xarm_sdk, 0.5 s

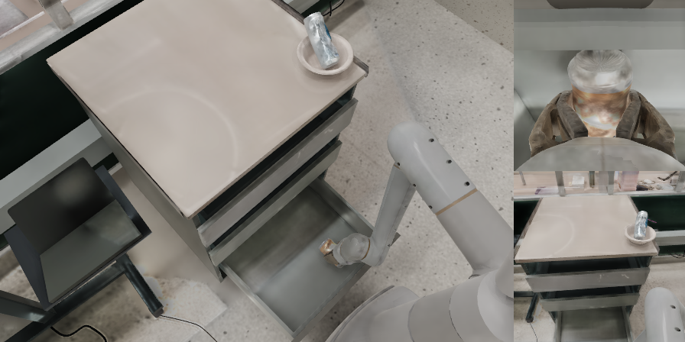R 331 -84 124, 29 2 -96, -4 100 0, 62. Camera 209 391 1598, 35 -29 -89, -64 -77 0
arm.set_servo_cartesian([330.9, -84.0, 123.6, 179.8, 16.6, -177.5])
arm.set_gripper_position(299)

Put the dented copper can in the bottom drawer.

arm.set_servo_cartesian([332.5, -84.5, 107.9, 179.9, 16.7, -177.4])
arm.set_gripper_position(106)
